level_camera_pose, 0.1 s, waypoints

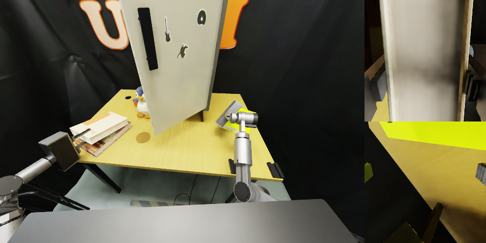R 287 500 637, 24 54 81, -62 73 -30, 92. L -505 473 424, 22 21 95, 9 -98 19, 40. Base. Head -2 42. Camera 578, -1 67 74, 100 1 0
R572625409524554581438573470092 L374618356522521595509402519040 B500500500 E500500

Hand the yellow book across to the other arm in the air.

R573625408520553582440573467092 L374619356522523595511403521080 E500499
